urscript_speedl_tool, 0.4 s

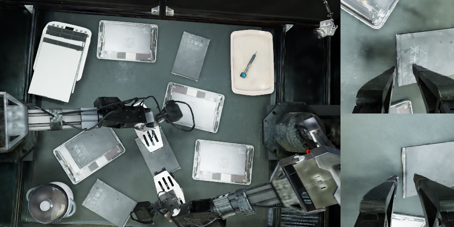R 33 813 -157, -15 96 24, -42 -28 86, 21. L -28 815 -14, 12 97 -21, 42 -24 -87, 24. Camera 840, 6 100 7, 100 -6 0

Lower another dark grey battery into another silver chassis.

speedl(in_tool([-0.005, -0.004, 0.018, 0.00, -0.03, -0.01]), a=5) # right
rq_move(161) # right
speedl(in_tool([-0.004, -0.008, 0.018, 0.01, -0.04, 0.00]), a=5) # left
rq_move(162) # left
